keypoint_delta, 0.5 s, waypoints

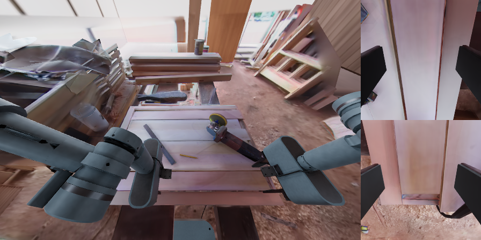R 311 435 78, 0 100 0, 0 0 100, 79. L -86 443 74, 0 100 0, -1 0 -100, 79. Base. Camera 602, 0 77 64, 100 0 0

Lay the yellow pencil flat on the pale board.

R500500500500500505500500496 L617506600484500508519499495 B500500500
